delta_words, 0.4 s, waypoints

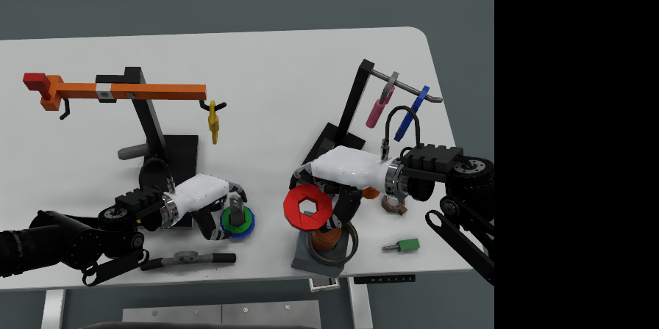R 102 713 267, -67 60 -44, -55 0 84, 77, tips -69 98 190, -71 191 201, -73 119 151, -92 124 140, -112 128 130. L -25 859 301, 72 61 -34, 43 0 90, 71, tips 48 98 184, 49 201 192, 53 127 144, 74 131 135, 95 135 126. Camera 894, 0 90 44, 100 0 0

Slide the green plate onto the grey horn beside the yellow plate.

R right 0 tipaway 0 close 46i500500500 L right 2 down 5 tipaway 0 close 39t500504500i502492502r500500500
